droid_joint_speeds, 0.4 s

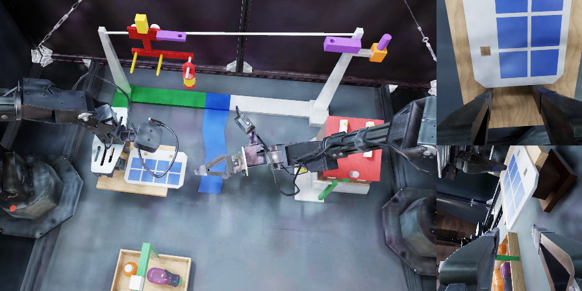R joints -19 27 30 -38 -55 90, 68 75 100, -20 97 -15, 36 -7 -93, 32. L joints 23 -22 49 -3 56 24, 79 254 99, 0 -13 -99, -100 1 0, 38. Camera -230 25 838, 44 2 -90, 9 -100 2

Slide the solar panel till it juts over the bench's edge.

[0.00, 0.00, 0.00, 0.00, 0.00, 0.00, 0.50, -0.04, 0.08, -0.08, 0.01, 0.00, -0.04, 0.40]
